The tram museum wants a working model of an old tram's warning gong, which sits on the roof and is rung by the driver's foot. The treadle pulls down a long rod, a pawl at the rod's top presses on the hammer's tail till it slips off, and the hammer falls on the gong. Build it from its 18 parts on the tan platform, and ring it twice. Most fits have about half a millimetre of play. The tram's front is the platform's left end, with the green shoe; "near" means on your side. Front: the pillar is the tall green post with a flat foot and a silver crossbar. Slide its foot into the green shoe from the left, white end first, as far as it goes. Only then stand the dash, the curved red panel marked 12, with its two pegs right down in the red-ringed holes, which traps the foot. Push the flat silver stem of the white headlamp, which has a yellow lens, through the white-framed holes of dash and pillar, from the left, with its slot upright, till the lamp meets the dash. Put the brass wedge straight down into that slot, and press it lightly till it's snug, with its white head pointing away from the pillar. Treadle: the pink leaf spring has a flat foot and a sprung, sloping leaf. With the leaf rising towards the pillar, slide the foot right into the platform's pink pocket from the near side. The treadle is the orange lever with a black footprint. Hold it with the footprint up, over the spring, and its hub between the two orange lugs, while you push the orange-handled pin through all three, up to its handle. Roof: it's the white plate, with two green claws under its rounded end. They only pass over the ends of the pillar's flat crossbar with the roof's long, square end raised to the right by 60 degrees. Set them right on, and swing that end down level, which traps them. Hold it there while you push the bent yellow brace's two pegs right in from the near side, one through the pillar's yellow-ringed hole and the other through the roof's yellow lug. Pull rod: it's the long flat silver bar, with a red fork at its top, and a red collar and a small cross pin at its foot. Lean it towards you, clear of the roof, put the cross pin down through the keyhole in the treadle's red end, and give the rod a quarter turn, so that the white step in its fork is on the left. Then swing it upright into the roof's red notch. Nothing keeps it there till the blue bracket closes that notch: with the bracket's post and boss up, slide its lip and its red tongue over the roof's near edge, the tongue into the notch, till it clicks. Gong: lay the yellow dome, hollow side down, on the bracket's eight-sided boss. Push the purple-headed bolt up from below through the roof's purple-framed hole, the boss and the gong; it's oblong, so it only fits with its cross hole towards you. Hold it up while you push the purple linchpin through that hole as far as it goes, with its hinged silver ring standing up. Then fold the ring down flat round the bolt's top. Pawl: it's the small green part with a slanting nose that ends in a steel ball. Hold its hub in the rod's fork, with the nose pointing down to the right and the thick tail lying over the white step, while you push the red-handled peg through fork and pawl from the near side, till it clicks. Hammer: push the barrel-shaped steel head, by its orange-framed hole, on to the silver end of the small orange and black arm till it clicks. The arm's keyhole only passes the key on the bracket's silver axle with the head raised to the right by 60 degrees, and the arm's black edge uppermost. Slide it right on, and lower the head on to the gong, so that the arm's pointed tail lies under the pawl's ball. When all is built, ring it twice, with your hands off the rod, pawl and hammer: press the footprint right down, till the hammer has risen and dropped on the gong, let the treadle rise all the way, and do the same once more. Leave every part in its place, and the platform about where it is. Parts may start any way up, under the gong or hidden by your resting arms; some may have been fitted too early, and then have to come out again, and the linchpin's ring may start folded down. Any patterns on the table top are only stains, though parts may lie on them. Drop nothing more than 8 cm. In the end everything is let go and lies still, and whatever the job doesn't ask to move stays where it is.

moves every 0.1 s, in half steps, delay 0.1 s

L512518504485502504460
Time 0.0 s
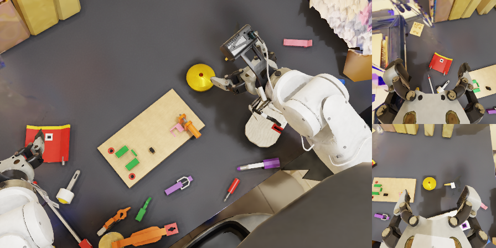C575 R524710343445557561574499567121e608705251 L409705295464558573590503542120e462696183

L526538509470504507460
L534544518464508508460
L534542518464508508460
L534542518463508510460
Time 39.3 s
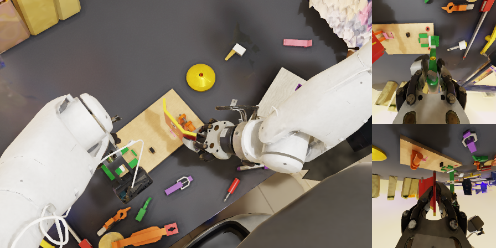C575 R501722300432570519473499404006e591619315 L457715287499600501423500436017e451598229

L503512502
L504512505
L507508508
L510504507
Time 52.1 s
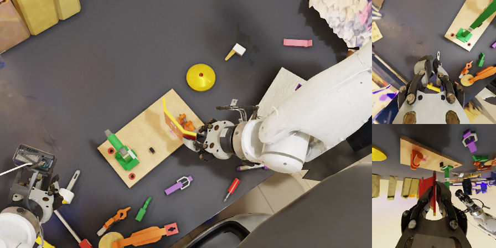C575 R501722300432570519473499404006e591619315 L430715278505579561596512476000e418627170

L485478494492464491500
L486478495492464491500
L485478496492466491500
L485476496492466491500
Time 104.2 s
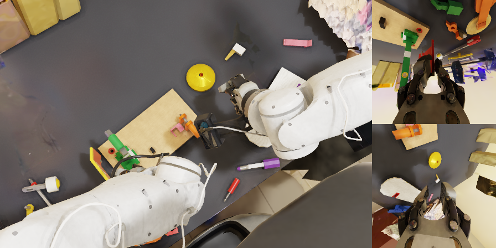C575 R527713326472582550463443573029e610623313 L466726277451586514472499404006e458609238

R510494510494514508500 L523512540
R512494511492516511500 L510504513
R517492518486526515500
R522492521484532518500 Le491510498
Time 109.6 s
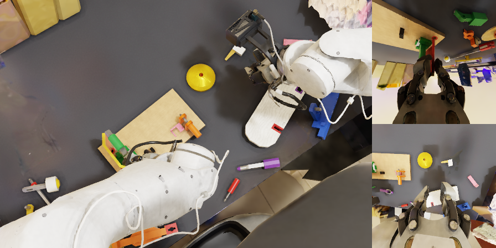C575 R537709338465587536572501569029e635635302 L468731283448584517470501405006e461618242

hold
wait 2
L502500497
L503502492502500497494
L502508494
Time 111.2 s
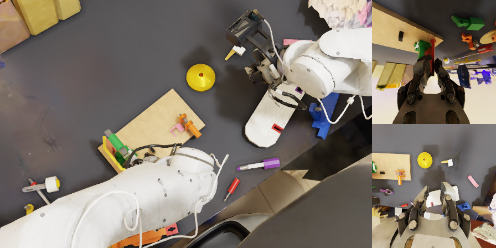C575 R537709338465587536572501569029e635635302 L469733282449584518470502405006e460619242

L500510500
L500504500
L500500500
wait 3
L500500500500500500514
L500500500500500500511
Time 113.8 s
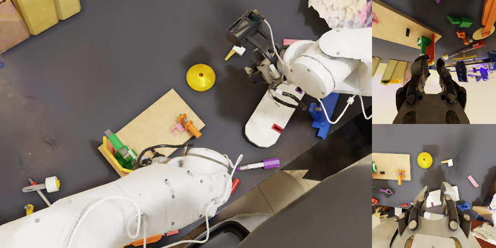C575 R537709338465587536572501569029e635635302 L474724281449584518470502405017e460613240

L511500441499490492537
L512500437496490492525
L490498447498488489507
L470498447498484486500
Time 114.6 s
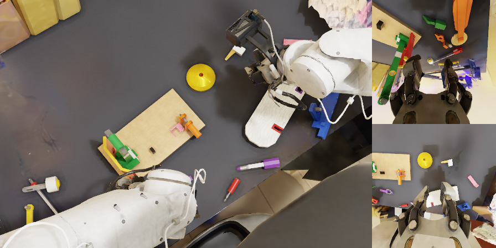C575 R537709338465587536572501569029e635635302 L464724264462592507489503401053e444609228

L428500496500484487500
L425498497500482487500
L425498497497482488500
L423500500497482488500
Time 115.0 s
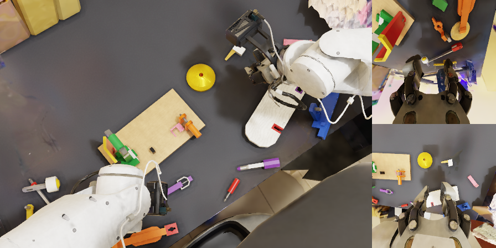C575 R537709338465587536572501569029e635635302 L451724263471596502500502400053e435609218

L426500499498484489500e463514450
L428506506500484490500e469520462
L432516514500484487500
L442514514500486490500
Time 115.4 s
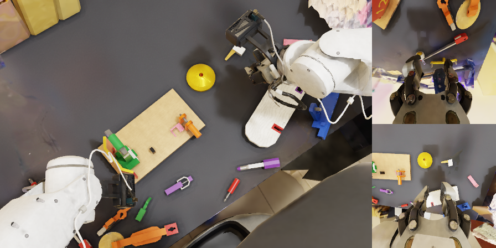C575 R537709338465587536572501569029e635635302 L437726265480598498510500401053e429612211

L449524522499488492500
L455532534499490492500
L458534536499492494500
L476520522e514508528
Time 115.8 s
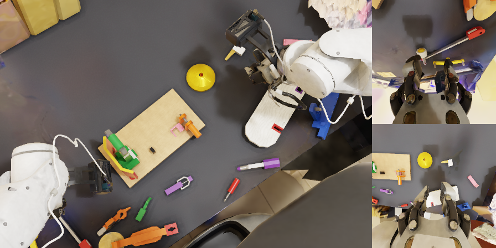C575 R537709338465587536572501569029e635635302 L428731270485599496517499401053e429617212

L484516518500496497500e517502528
L480516520
L476518519500496500500
L485518514
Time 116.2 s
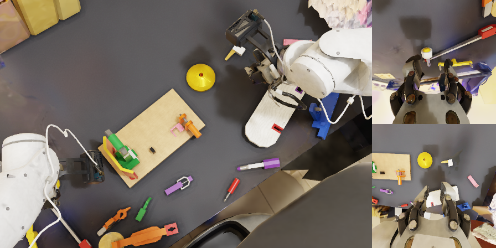C575 R537709338465587536572501569029e635635302 L424734274487599496519499402053e431619217

L488512513498498499500e516504525
L493510512e518498526
L487506510
L488508509500498500500
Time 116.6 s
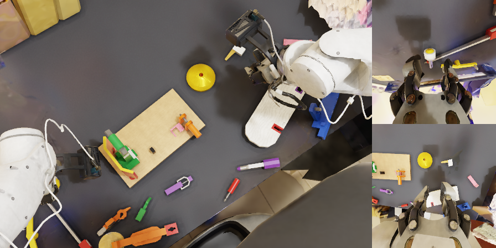C575 R537709338465587536572501569029e635635302 L423736277488599496520498402053e433621221

L491510508
L491508508500498497500e516500519
L496504505e515494516
L492498501
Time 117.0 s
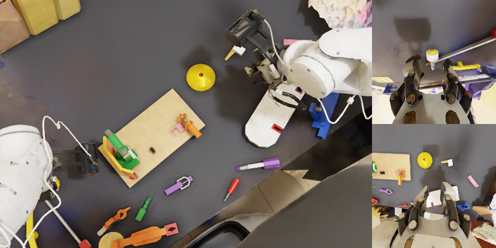C575 R537709338465587536572501569029e635635302 L421738278490599495521498402053e435622223

hold
hold
hold
L499504502500500500494
L497510500500500500494
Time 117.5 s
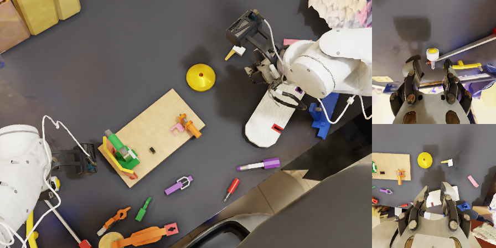C575 R537709338465587536572501569029e635635302 L421738278489599496521498402052e435622223

L498516499
L497518498
L498518499e514502515
L497516498e515500516
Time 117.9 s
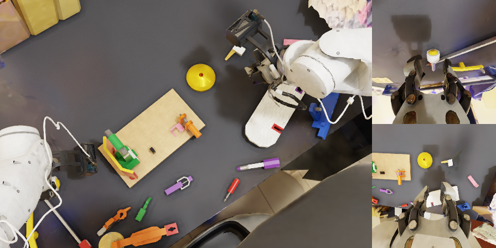C575 R537709338465587536572501569029e635635302 L421742278490599496522498402048e436624224

L494514498
L494514498
L498516499500502500500
L498516499
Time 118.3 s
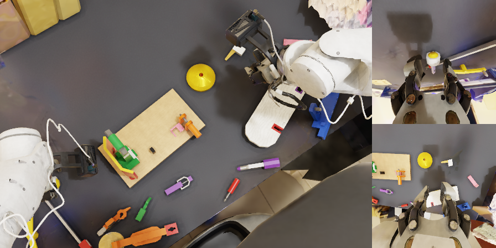C575 R537709338465587536572501569029e635635302 L420744278489599496521498402048e438625226

L498516499
L500516497e512504514
L498516499e514504515
L494514498
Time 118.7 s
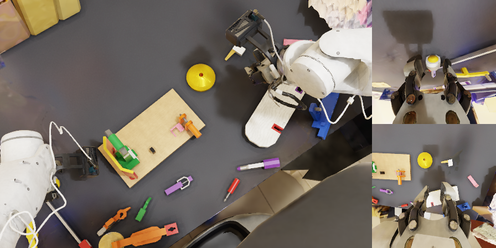C575 R537709338465587536572501569029e635635302 L420747278490599496520498402048e439627227

L494516498
L500512497
L501504498
hold
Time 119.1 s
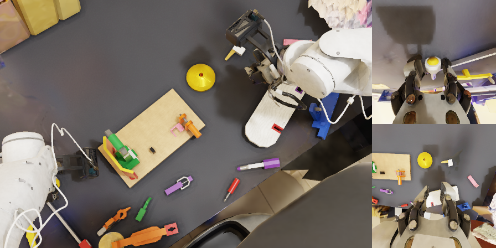C575 R537709338465587536572501569029e635635302 L420749278489599496521498402048e439628228

hold
L500500500500500500460
L500500500500500500460
L500500500500500500464
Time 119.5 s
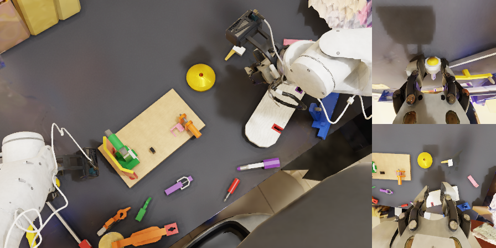C575 R537709338465587536572501569029e635635302 L420749278489599496521498402037e439628228

L500500500500500500464
L500500500500500500464
L500478500
L500456500
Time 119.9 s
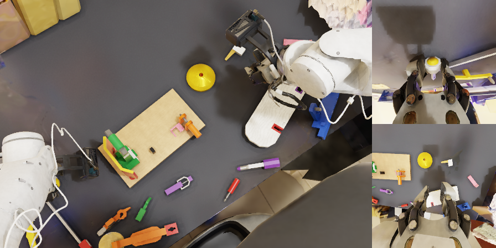C575 R537709338465587536572501569029e635635302 L420748277490599495520498402037e439626228

L497442500
L497442500
L499464502
L499488502
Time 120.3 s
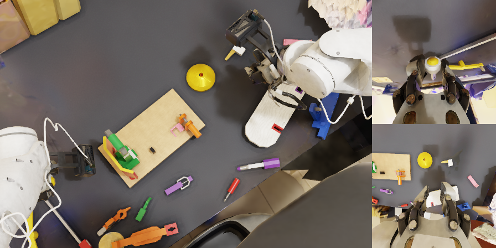C575 R537709338465587536572501569029e635635302 L420738278489599496520498402037e438619226

hold
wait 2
L519502492500514493490
L539506484500528487490
L549506482498532486490
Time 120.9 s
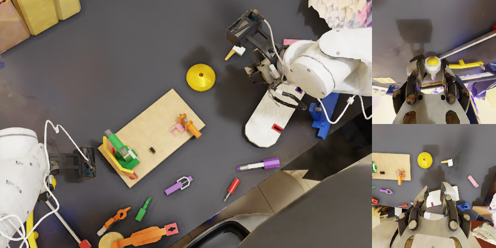C575 R537709338465587536572501569029e635635302 L423739276493600496510497401037e438618225

L548506483498532486490
L548506483498534486490
L547506480498534486490e509486504
L547506480498532486490e510486507
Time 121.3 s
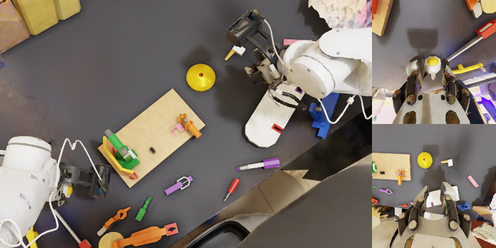C575 R537709338465587536572501569029e635635302 L433740272503600496485496401037e438616225

L543506480498532489490
L540506483498530489490
L535504484498526489490
L528502486499520492490
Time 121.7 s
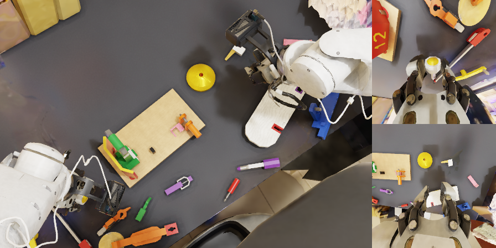C575 R537709338465587536572501569029e635635302 L441741269510599494464498407037e439615225

L516502492498512496490
L514502495500510497490
L514502495501512496490
L514502491499512494490
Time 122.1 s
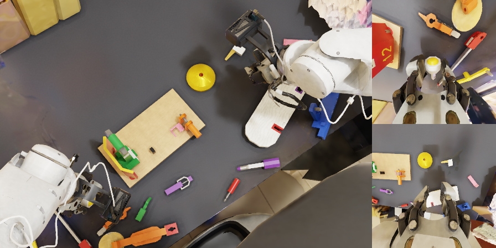C575 R537709338465587536572501569029e635635302 L445742267513599493456499410037e439615226

L513502492498510496490
L512502494500510497490
L515502494500510497490
L510502493500508497490
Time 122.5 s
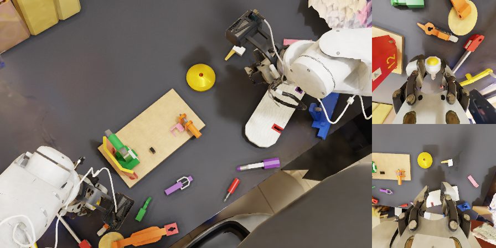C575 R537709338465587536572501569029e635635302 L447742266515599492450500413037e440615226

L504500498
hold
hold
hold
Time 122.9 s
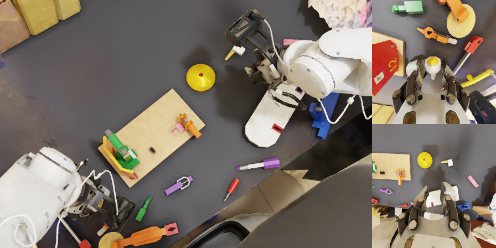C575 R537709338465587536572501569029e635635302 L448742266515598491448500414037e440615227

L497508500
L499516502
L501520498
L500518497
L498516499
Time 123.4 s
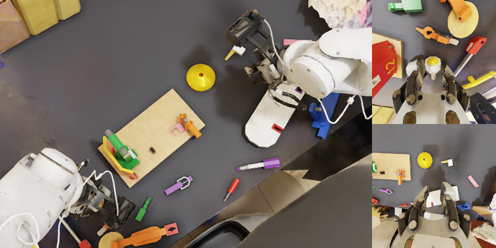C575 R537709338465587536572501569029e635635302 L448745266515598491448501414037e440617227

L498516499
L500514500
L500508500
hold
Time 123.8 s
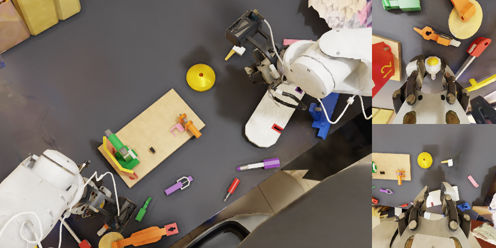C575 R537709338465587536572501569029e635635302 L448747266515598491448500414037e440619228

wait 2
L500504500
L500506500
L500508500
L499508502
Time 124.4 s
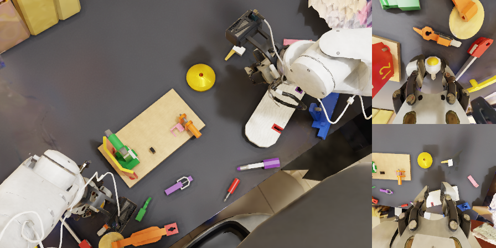C575 R537709338465587536572501569029e635635302 L448748266515598491448500414037e440620228

L500506500
L500502500
L500500500
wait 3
L501500498500500500514
L500500500500500500512
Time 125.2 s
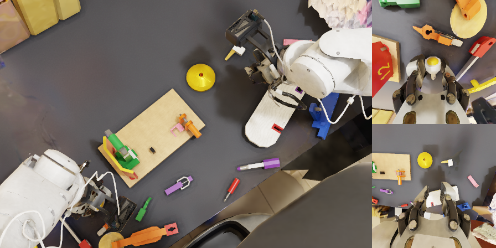C575 R537709338465587536572501569029e635635302 L448749266515598491448500414037e440620228

L500500500500500500510
hold
hold
hold
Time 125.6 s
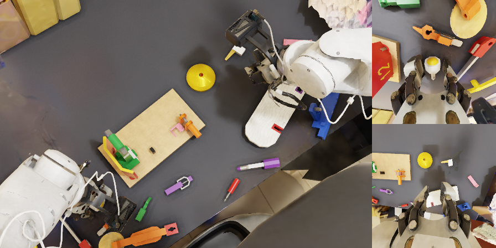C575 R537709338465587536572501569029e635635302 L448749266515598491448500414047e440619228

hold
L496478502
L493456502
L490442507
L490442507
L492466504
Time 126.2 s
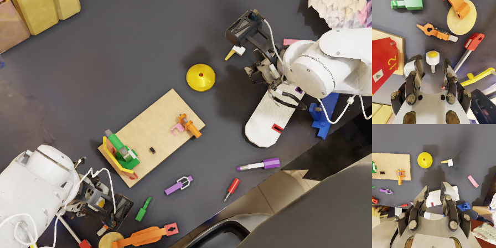C575 R537709338465587536572501569029e635635302 L447739267515598491448500415047e440614226

L496488499
hold
hold
hold
